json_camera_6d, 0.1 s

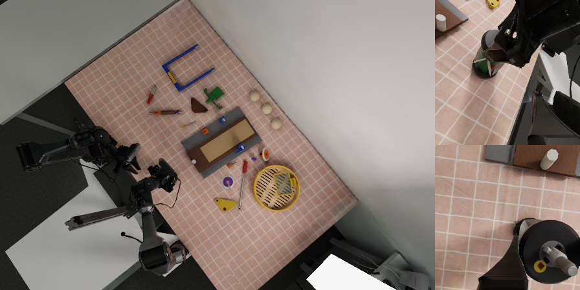R -228 140 1276, 26 -9 96, 69 71 -12, 70. L -353 109 1216, 52 68 52, -41 73 -55, 17. Camera 1400, 0 -14 -99
{"right": {"position": [-0.228, 0.140, 1.276], "rotation": [0.673, -0.699, -0.241, 0.694, 0.710, -0.120], "gripper": 0.070}, "left": {"position": [-0.353, 0.109, 1.216], "rotation": [0.754, -0.073, -0.653, -0.407, 0.729, -0.550], "gripper": 0.017}}

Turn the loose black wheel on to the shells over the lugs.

{"right": {"position": [-0.228, 0.140, 1.276], "rotation": [0.673, -0.699, -0.241, 0.694, 0.710, -0.123], "gripper": 0.029}, "left": {"position": [-0.353, 0.109, 1.216], "rotation": [0.754, -0.073, -0.653, -0.406, 0.729, -0.551], "gripper": 0.017}}
